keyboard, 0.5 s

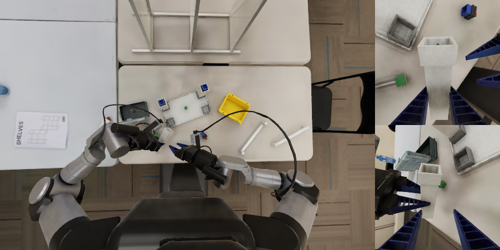R -38 731 -88, -73 57 37, 64 76 10, 57. L -107 753 -72, 52 85 -9, 64 -45 -63, 34. Camera 849, 4 100 2, 100 -4 0

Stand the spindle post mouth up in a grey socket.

R> a20 r6 w2 k4 e2 j3 L> a8 f1 w3 i13 e16 l1 x34
